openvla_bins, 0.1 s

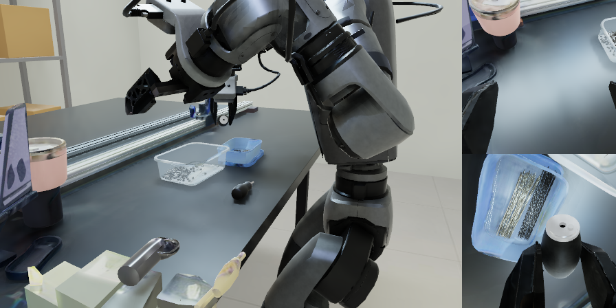R -18 -78 882, -2 92 39, -100 -1 -4, 27. L -84 -62 469, -59 37 71, 68 -24 69, 80. Camera 269, 0 -96 -28

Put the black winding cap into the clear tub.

123 131 118 125 128 129 65 128 128 128 128 128 128 255
